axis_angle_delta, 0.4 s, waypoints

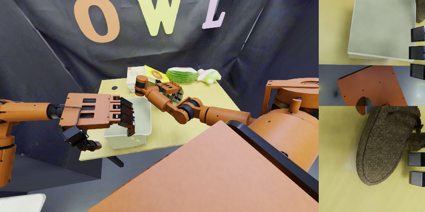R 598 -395 54, 3 40 -92, 74 61 29, 86, tips -131 -41 141, -189 -138 130, -167 -169 126, -141 -194 112. L 351 54 293, 11 35 -93, 49 -84 -25, 92, tips -132 48 137, -185 152 123, -159 181 122, -132 205 110. Base. Head -32 50. Camera 80 -30 709, 55 -34 -77, -53 -85 0

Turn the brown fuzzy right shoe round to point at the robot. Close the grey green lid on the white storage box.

right position: -0.3 0.2 3.7; rotation: 0.16 0.49 0.86 1.3; gripper: 9.4; thumb: 0.0 0.2 0.1; index: -1.1 -0.7 -0.5; middle: -1.0 -0.7 -0.4; ring: -0.9 -0.7 -0.4
left position: 0.0 0.0 0.0; rotation: 0.38 -0.42 0.82 0.1; gripper: 9.2; thumb: 0.0 0.1 0.0; index: 0.0 0.0 0.0; middle: 0.0 0.0 0.0; ring: 0.1 -0.1 0.0
base: 0.0 0.0 0.0
head: 0.2 -0.1
